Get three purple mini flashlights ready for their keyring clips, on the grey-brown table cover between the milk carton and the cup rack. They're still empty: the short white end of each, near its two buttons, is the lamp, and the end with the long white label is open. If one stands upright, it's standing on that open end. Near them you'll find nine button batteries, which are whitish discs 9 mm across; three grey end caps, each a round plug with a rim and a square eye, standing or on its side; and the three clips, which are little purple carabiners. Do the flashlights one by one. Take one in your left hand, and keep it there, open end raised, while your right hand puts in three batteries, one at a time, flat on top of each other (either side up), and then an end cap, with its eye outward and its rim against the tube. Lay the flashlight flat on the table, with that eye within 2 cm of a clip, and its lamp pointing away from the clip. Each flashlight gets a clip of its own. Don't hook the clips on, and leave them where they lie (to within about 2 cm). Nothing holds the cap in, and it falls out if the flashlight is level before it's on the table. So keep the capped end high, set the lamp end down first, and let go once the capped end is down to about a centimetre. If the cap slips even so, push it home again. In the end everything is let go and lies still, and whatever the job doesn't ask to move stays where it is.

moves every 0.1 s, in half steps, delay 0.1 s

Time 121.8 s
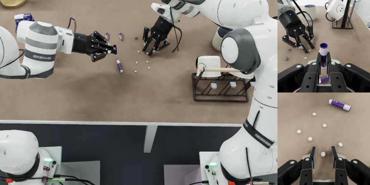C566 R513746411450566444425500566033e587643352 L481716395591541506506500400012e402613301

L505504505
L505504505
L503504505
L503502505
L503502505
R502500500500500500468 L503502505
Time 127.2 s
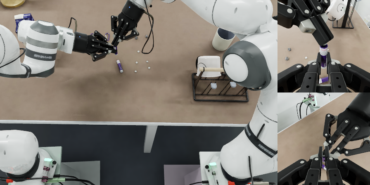C566 R480705394449565443425500567008e580629337 L482716395591541505506500400012e402613302

R502496498
hold
hold
hold
hold
hold
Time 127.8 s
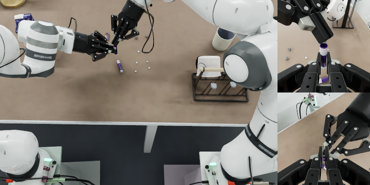C566 R480704394450565444425500566008e580629336 L482716395591541505506500400012e402613302

R500502500
R498502500
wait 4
R498502500500502500522
R498502500500502500522
R498502500500502500522
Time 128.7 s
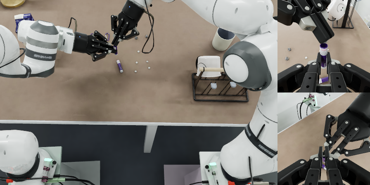C566 R480704393450565443425500566013e580629336 L482716395591541505506500400012e402613302

R498502500500502500510
hold
hold
hold
hold
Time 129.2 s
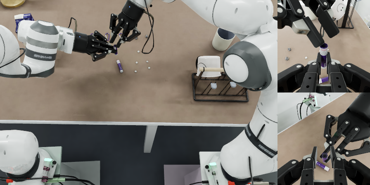C566 R480704393450565443425500566029e580629336 L482716395591541505506500400012e402613302

hold
hold
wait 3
R511494510
R521492521
R545498537
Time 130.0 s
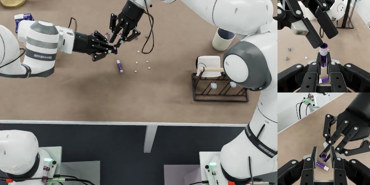C566 R480705394449565444426500567029e580629336 L482716395591541505506500400012e402613302

R566504550
R563504543
R568524530500494500500
R568544518502492500500
R569560510502490500500
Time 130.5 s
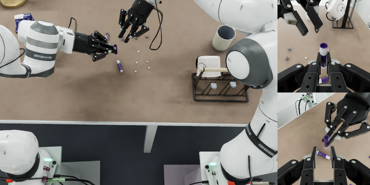C566 R489706400447565446428500570029e583629337 L482716395591541505506500400012e402613302

R574574502502490500500
R577580501502492500500
R579582501502492498500
R577584501502492498500
R577584501504492499500
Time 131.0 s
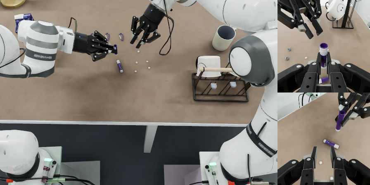C566 R501717400447564444428500569029e586629338 L482716395591541505506500400012e402613302

R573582500504492499500
R561588500504492499500
R549588499504492499500
R534576501505490497500
R520570501503490496500
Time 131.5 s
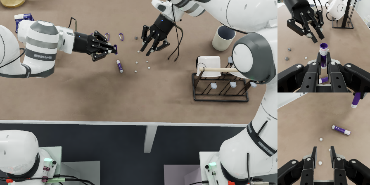C566 R511731400446564445429500570029e588630340 L482716395591541505506500400012e402613302

R514560502502490498500
R510556503504490499500
R510544503504488499500
R510540503504488499500
R508536503504488499500
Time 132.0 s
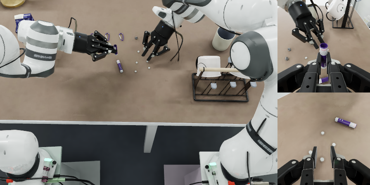C566 R512738399446564445429500570029e588632342 L482716395591541505506500400012e402613302

R508538503504490499500
R508538503504490499500
R510538501504490499500
R510538501502488498500
R510536501502488498500
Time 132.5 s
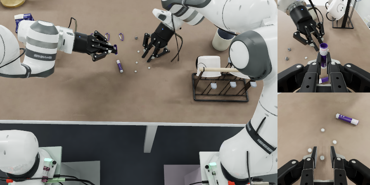C566 R512742399446564445429500570029e588633343 L482716395591541505506500400012e402613302

R510530501504488499500
R508526503504490499500
R508520503504490499500
R508518503504490499500
R508518503504490499500
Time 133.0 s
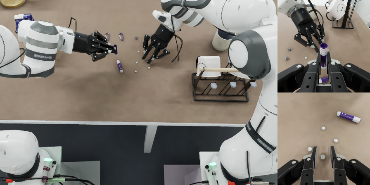C566 R512744399446564445429500570029e588634344 L482716395591541505506500400012e402613302

R508518503504490499500
R506516503502490498500
R501510504502494498500
R497504508
R497500508
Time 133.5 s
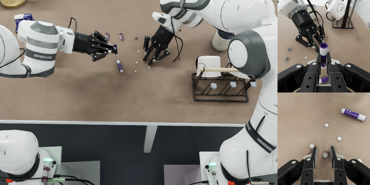C566 R513746399449566444426500567029e588635345 L482716395591541505506500400012e402613302

R499500506
hold
hold
hold
hold
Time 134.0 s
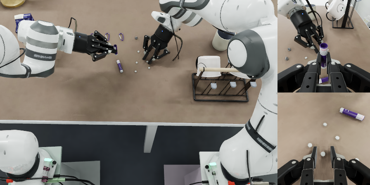C566 R513746400449566444426499567029e588635345 L482716395591541505506500400012e402613302

hold
R500500498498500500471
R500500500498500500471
R502500500498500500472
R500502500498500500488
R500500500498500500493
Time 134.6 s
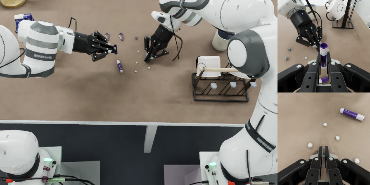C566 R513746400450566444425499566008e588635345 L482716395591541505506500400012e402613302

R500500500498500500493
R500500500498500500493
hold
hold
R500488500
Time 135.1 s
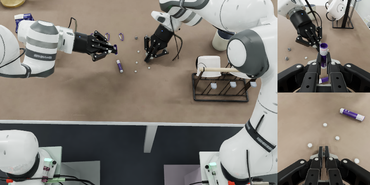C566 R513746400450565443425499566008e588636346 L482716395591541505506500400012e402613302

R498474500
R488442500
R476412501
R457384502
R443366500
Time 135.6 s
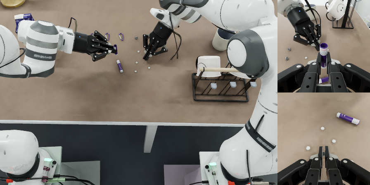C566 R511741401449564443425500566008e588635345 L482716395591541505506500400012e402613302

R436358499
R432358496
R430362496
R428366496
R428366496
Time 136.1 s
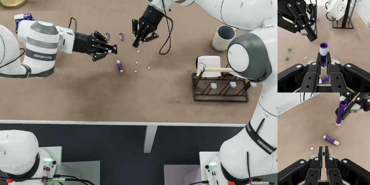C566 R499718403450565443425501566008e585632342 L482716395591541505506500400012e402613302

R426368496
R436380481
R446394468
R450430453
R454458443
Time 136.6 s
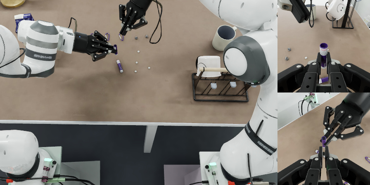C566 R487699402451566443425501566008e582632341 L482716395591541505506500400012e402613302

R458484442
R463500446
R476500458501504504493
R484504467501506504493
R490502472501506504493
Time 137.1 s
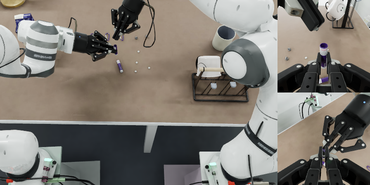C566 R482700397452566442424502565008e580631339 L482716395591541505506500400012e402613302

R493496475501506506493
R493496477501504506493
R493496477501504506493
R493494479503502507493
R493496479503502508493
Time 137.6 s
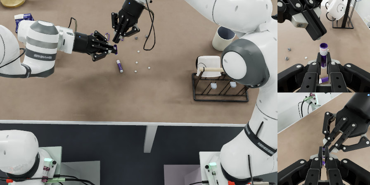C566 R481704396452566442425503566008e580631339 L482716395591541505506500400012e402613302

R493496481503502508493
R493496481503502508493
R493494481503502508493
R490490482503500508493
R490488482503500508493
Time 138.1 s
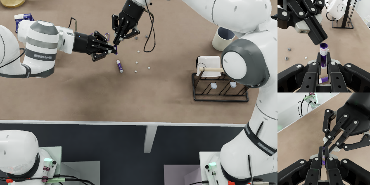C566 R482706396452567443425504567008e580631339 L482716395591541505506500400012e402613302

R492486483503500508493
R492488483503500508493
R490486482503500508493
R492488483503500508493
R492488483503502508493
R498488486503502505493
R503490490
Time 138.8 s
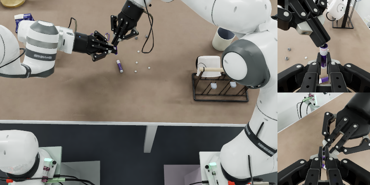C566 R480706394450565443425501566008e580630338 L482716395591541505506500400012e402613302

R505492495
R502496500
hold
R497504504
R495504503
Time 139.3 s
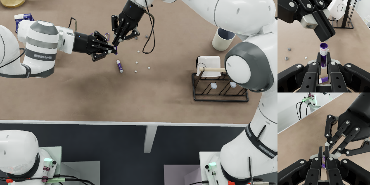C566 R481704393450566444426500567008e581628335 L482716395591541505506500400012e402613302

R495504503
R495502503
R495502503
R495502503
R495502503
R495502503
R495500503
R495498503
R495498503
R497496504
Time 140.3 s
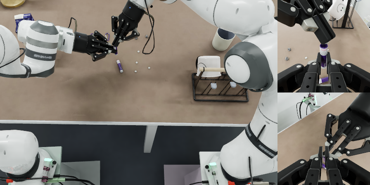C566 R481705393450566444426500567008e581628336 L482716395591541505506500400012e402613302

R498498502
hold
hold
hold
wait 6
R502498500500500500522
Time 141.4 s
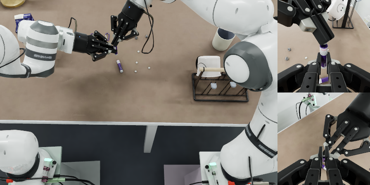C566 R480704393449566444426499567008e580629336 L482716395591541505506500400012e402613302

R502498500500500500522
R502498500500500500522
R502498500500500500511
hold
hold
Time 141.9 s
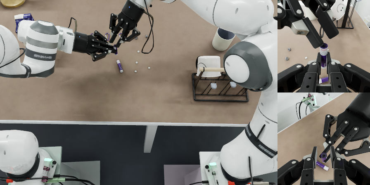C566 R480704393449566444426499567029e581629336 L482716395591541505506500400012e402613302

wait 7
R511498510
R521494521
R548502535500498500500
R569512542
R559518537
R562540521502494498500
